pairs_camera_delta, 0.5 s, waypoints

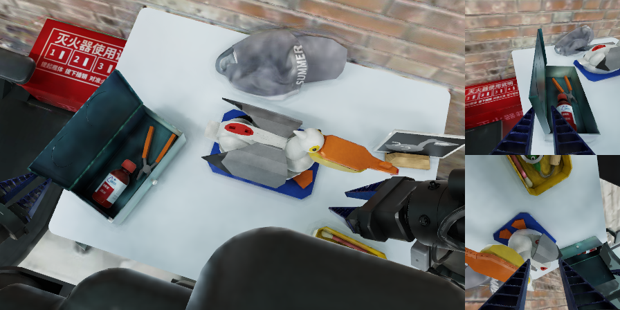R 189 82 668, -43 8 90, -74 55 -40, 43. L -352 43 718, 56 -64 53, 81 56 -19, 25. Camera 872, 0 -26 -97

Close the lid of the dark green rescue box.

R: position x=+0 y=+0 z=+0 rotation rx=+0.0 ry=-0.1 rz=+0.0 grip=+1 | L: position x=+52 y=+42 z=+12 rotation rx=+9.6 ry=-10.8 rz=+8.6 grip=+6
